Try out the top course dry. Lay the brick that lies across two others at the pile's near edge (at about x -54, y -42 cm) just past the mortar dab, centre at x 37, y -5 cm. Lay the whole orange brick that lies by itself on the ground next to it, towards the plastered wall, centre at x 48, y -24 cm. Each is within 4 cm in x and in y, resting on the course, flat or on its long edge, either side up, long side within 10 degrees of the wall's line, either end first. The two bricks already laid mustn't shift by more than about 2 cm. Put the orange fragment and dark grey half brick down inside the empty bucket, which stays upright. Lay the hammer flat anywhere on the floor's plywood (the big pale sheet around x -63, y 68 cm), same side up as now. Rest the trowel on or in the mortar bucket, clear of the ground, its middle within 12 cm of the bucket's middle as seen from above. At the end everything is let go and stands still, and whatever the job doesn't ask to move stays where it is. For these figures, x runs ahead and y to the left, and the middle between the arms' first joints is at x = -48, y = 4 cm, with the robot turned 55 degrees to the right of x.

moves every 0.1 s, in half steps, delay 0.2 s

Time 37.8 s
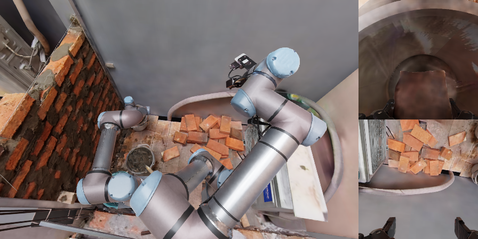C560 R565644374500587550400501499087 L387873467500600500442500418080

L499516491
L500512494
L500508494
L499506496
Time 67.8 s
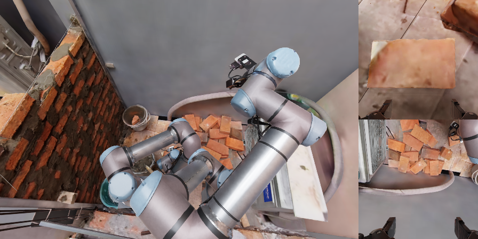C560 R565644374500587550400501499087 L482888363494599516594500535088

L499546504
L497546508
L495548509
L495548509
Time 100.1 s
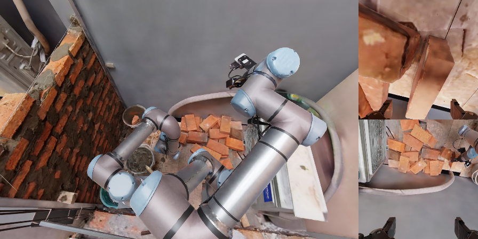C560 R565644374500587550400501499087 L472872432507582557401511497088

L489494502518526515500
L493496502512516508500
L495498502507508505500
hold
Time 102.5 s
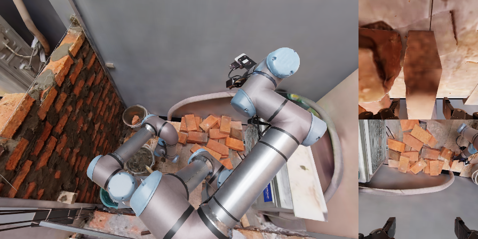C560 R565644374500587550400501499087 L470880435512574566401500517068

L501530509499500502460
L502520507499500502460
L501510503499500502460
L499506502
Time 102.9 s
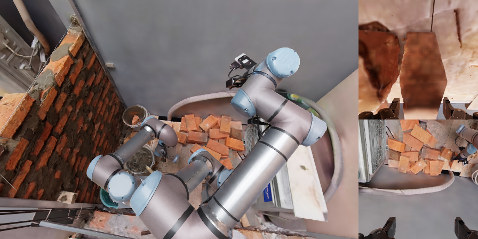C560 R565644374500587550400501499087 L470885436512574566401500517068

L500502500500502500460
L500502500500502500460
L501502498500502500460
L501502498500500500460
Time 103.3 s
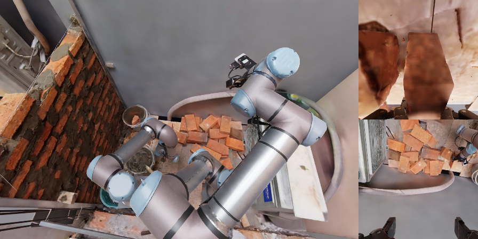C560 R565644374500587550400501499087 L470885437511574566401500517041

L501502498500500500460
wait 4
L501490498
L501478498
L501466498
L502454501
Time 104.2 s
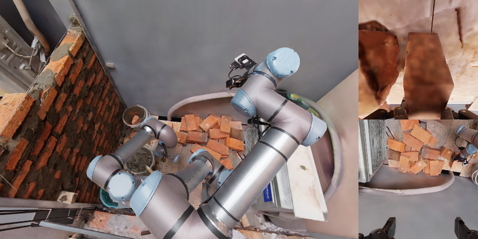C560 R565644374500587550400501499087 L470885436511574566401500517041

L506444506
L506440506
L506444506
L506456506
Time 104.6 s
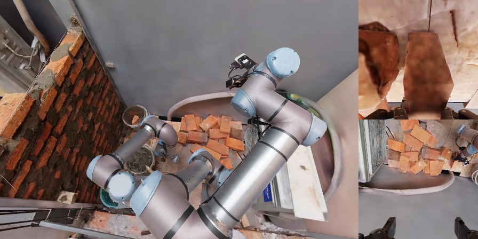C560 R565644374500587550400501499087 L470881435511575565401500517041

L506468506
L506478506
L506484506
L506488506
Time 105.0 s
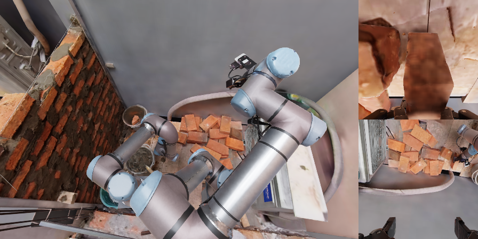C560 R565644374500587550400501499087 L470877435511575565401500517041

L504494506
L503498503
hold
hold
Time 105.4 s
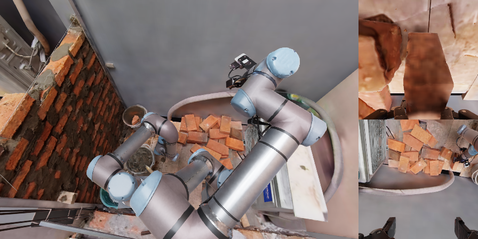C560 R565644374500587550400501499087 L470875436511575566401500517041

hold
hold
L498504499
L497504497
L497504497
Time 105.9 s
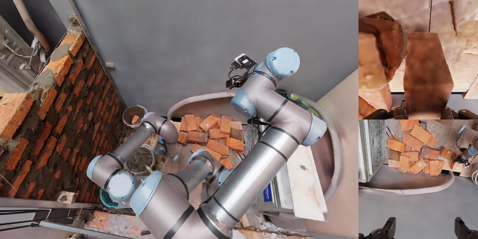C560 R565644374500587550400501499087 L471875437512574566401500517041

L497504497
L497502497
hold
hold
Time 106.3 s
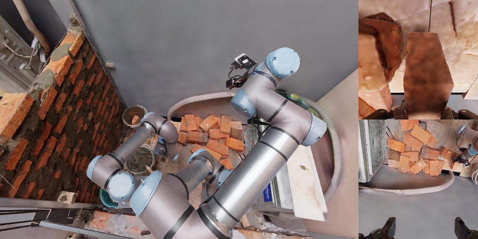C560 R565644374500587550400501499087 L471876437512574566401500517041

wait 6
L502488507
L497460520499498502490
L489416538496498505490
L477362555492496506490
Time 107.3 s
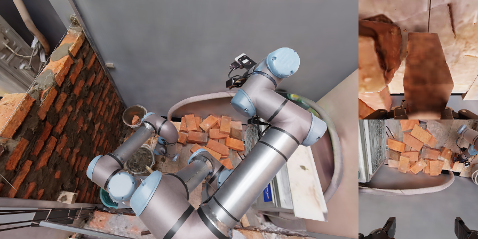C560 R565644374500587550400501499087 L470875436511575566401500517041

L457312563489492509490
L437268559486492510490
L445310542489492509490
L430292526487492508490
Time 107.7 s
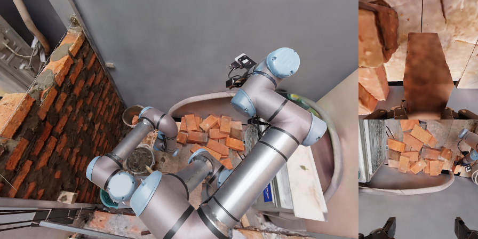C560 R565644374500587550400501499087 L467858443508577563401498515041

L416284505486492510490
L403270488484492509490
L421318483487494506490
L419330470487494506490
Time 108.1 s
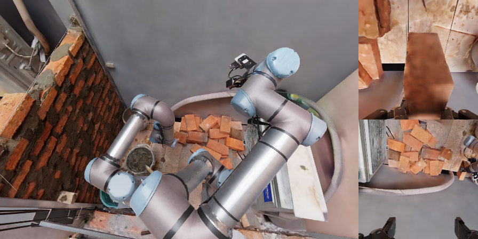C560 R565644374500587550400501499087 L458833446503581559401495512041

L428356464490494505490
L440384466492494504490
L458418475495496502490
L474450483
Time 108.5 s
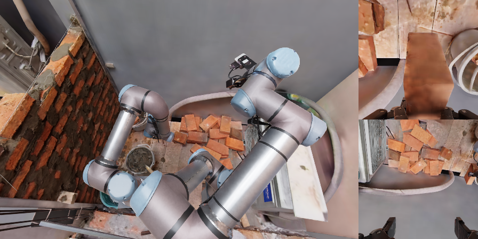C560 R565644374500587550400501499087 L448813443499583555401493509041

L486474491
L493486495
L497494497
L500496500
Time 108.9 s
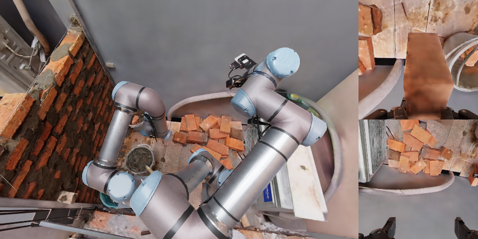C560 R565644374500587550400501499087 L445807441498584554401492508041

hold
hold
L500492506
L492466518498502499490
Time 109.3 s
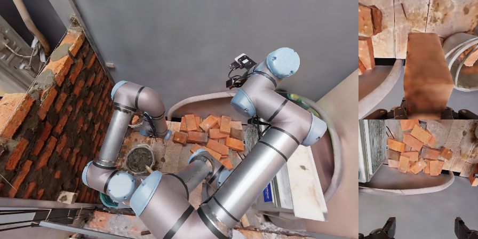C560 R565644374500587550400501499087 L445806441498584554401492508041

L479424535496504499490
L461372552495508496490
L442314563493512495490
L419260563494514494490
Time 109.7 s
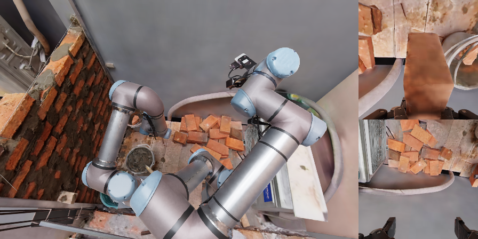C560 R565644374500587550400501499087 L444803442498585553401492509041

L431300548496512494490
L412266535496512492490
L394234512497514490490
L412282503498512493490
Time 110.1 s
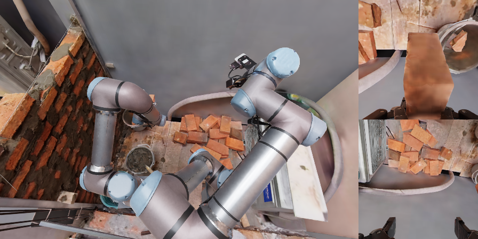C560 R565644374500587550400501499087 L435776450503586551401495515041

L396246481499514491490
L422312480500510494490
L408278455501512492490
L398250429503512492490
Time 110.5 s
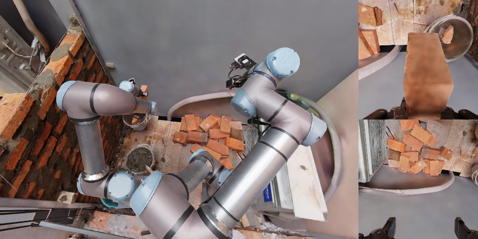C560 R565644374500587550400501499087 L425751450508587549402498519041

L418294436503510492490
L414276413505512493490
L418280395505512491490
L437330413505510493490
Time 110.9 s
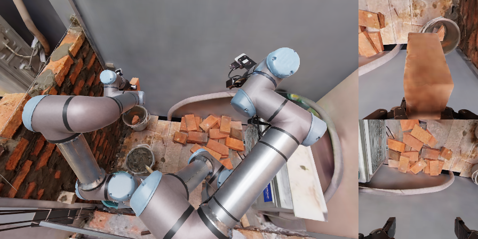C560 R565644374500587550400501499087 L413721443514586549403502525041

L442336404505510493490
L453360410504508495490
L465386424503506497490
L476420447
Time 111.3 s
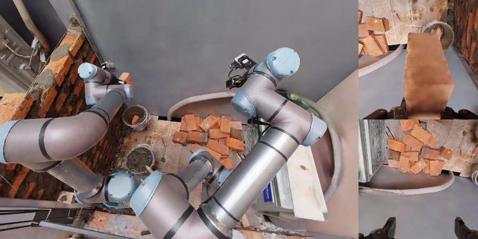C560 R565644374500587550400501499087 L405701433518585550404504528041

L486452468
L493474485
L498486495
L498492499
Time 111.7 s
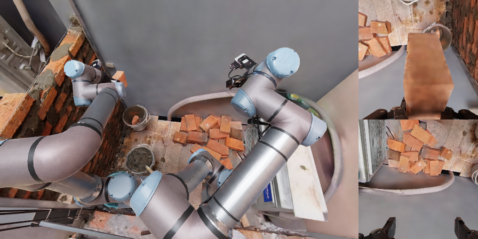C560 R565644374500587550400501499087 L402691425520584550405504530041

L499496502
L501496503
hold
hold
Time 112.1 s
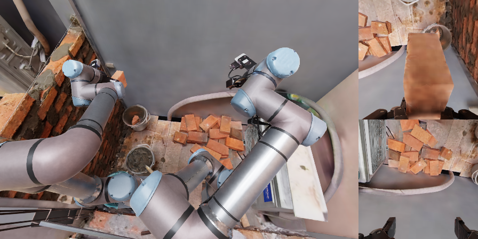C560 R565644374500587550400501499087 L401689424520584551405504530041

hold
L492492504
L470464509502496501490
L435422511502492501490
L390370511503484503490
L349314503505478504490
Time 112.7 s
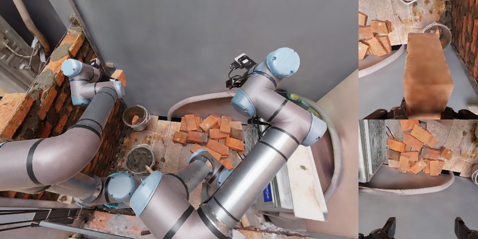C560 R565644374500587550400501499087 L400687425520584551405504530041

L372338498505482504490
L345300478505478504490
L325264450506476506490
L356304452504480506490
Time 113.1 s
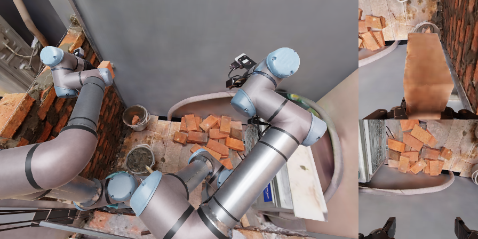C560 R565644374500587550400501499087 L384667426514583554403502522041

L338266417506476506490
L382326430502482505490
L368288393504476506490
L404340412503482503490
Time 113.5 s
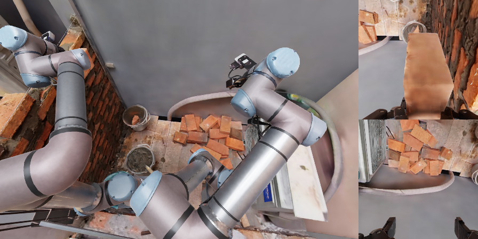C560 R565644374500587550400501499087 L367644421508582557401500514041

L389300373504478506490
L420348396502484505490
L412316357502480505490
L417296325504476508490
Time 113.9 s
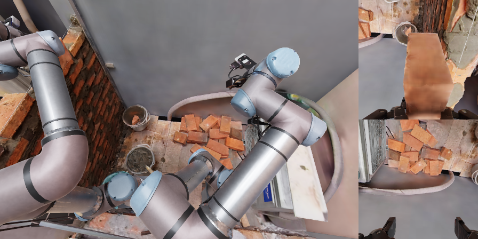C560 R565644374500587550400501499087 L352619408501581559400498505041

L436336353502480505490
L446328333502478507490
L463342333502480505490
L473358340502482505490
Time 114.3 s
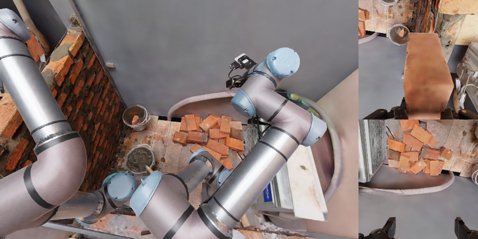C560 R565644374500587550400501499087 L344600392495580559400495497041

L482386367502484505490
L492424408501490503490
L496456444499494502490
L498478470
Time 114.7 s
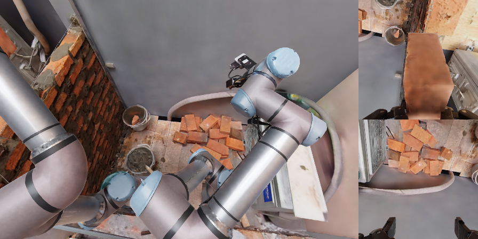C560 R565644374500587550400501499087 L340583374488580560401493489041

L499492485
L498498493
hold
hold
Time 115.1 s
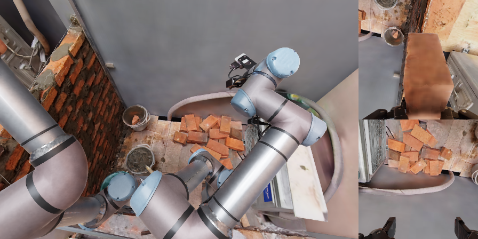C560 R565644374500587550400501499087 L340579369487579559401493488041

hold
L493506519
L478516564503504499490
L457534636505508498490
L441558719508514496490
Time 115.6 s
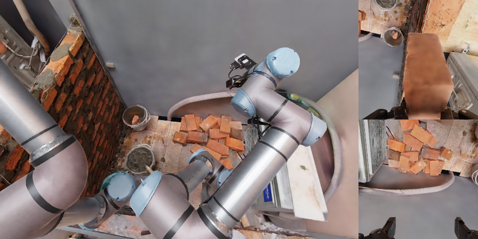C560 R565644374500587550400501499087 L339579369487580559401493488041

L450552694505512498490
L447580752508516496490
L463564693505512498490
L464596750506516496490
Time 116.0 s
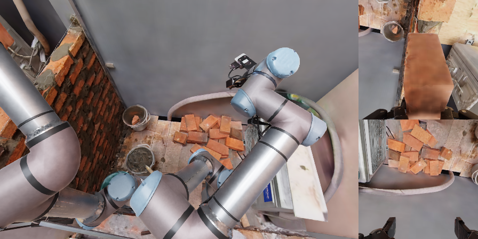C560 R565644374500587550400501499087 L333584388490579561401494491041

L477578695506512496490
L483616752506516494490
L492594696506512496490
L500628744506514494490
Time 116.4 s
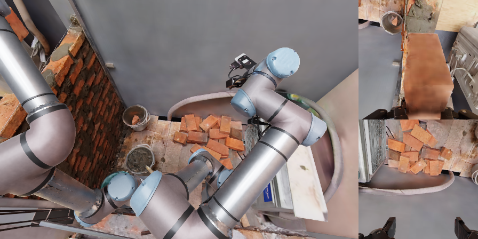C560 R565644374500587550400501499087 L328594414495578563400495497041

L505602688506512496490
L517632722506514496490
L528652732506516496490
L526624687506512496490
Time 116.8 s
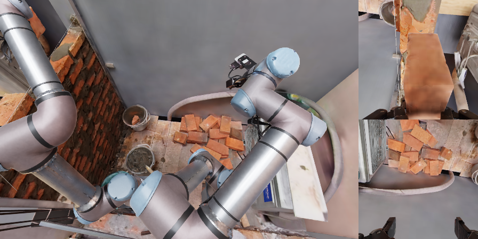C560 R565644374500587550400501499087 L327609443500576565400498503041

L532624676504512495490
L530598635503510497490
L523568593503506497490
L518544559
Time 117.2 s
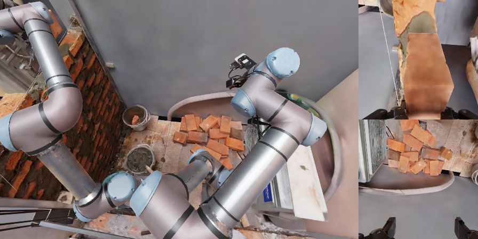C560 R565644374500587550400501499087 L330625466505575566400499508041

L512522534
L509510518
L507502511
L506500506
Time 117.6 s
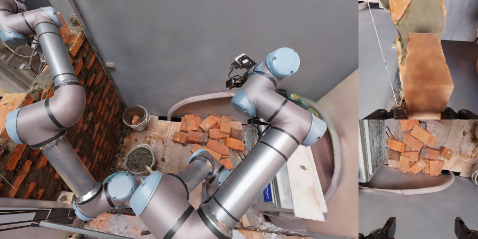C560 R565644374500587550400501499087 L331630473506575566400500509041

L505498504
L504498501
hold
hold
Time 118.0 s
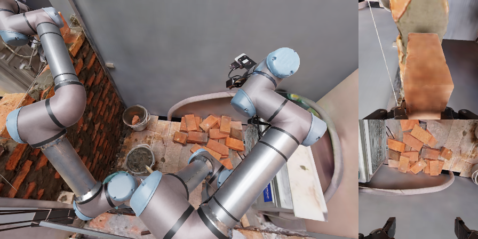C560 R565644374500587550400501499087 L332630474507574567400500510041

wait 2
L499512497
L499524497
L499532497
L499538497
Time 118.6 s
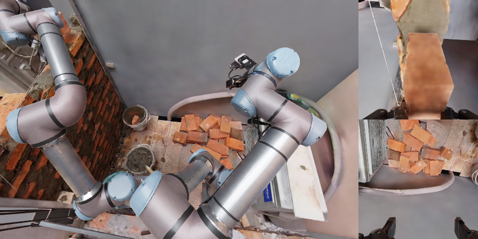C560 R565644374500587550400501499087 L332631474507574566400500510041

L498542499
L498542499
L498532499500500500519
L499520497500500500519
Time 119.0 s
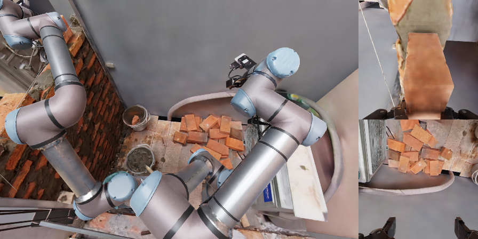C560 R565644374500587550400501499087 L332637474507574566400500510041

L499510497500500500519
L499502497500500500519
L499500497499500502519
L498508499
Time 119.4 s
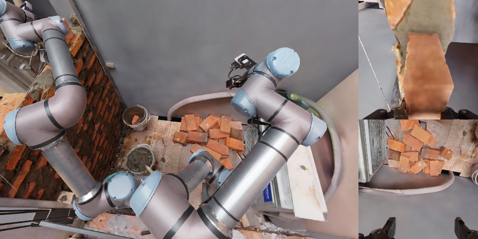C560 R565644374500587550400501499087 L332639474507574567400500510049

L498508499
L498506499
L500504500
hold
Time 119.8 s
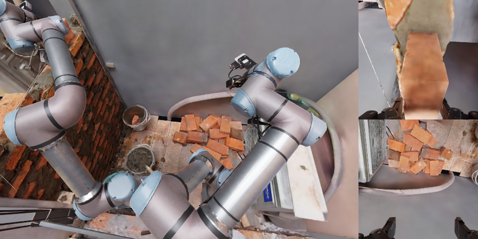C560 R565644374500587550400501499087 L332639473506574566400500510060

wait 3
L499490496
L498478489
L498468480
L496460475
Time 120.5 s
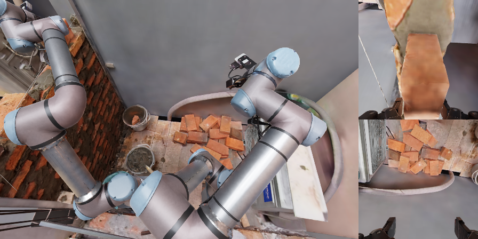C560 R565644374500587550400501499087 L332639473506575566400500510060

L495458473
L495456473503500499527
L495456471503500499527
L495454471502500501527
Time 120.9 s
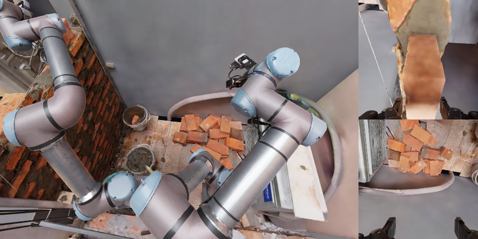C560 R565644374500587550400501499087 L332636471506575566400500510060

L496452469502500501527
L497456472502500501518
L497466478
L497474484
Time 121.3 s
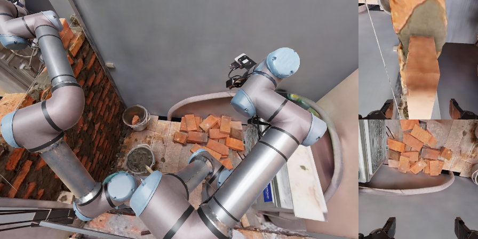C560 R565644374500587550400501499087 L332631468507575566400500510087

L497482490
L498486493
L499490496
L499492496
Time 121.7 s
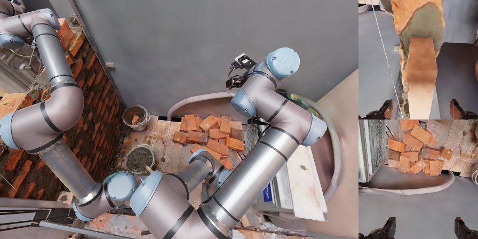C560 R565644374500587550400501499087 L331629467507575566401500510087

L499492496
L499494497
hold
hold
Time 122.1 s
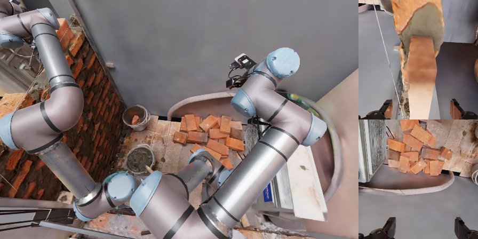C560 R565644374500587550400501499087 L331628466507574567400500510087

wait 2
L504500501
L515496505506506500500
L535492510512512502500
L559488514522520503500
L584484514530526504500
L607480508538534507500
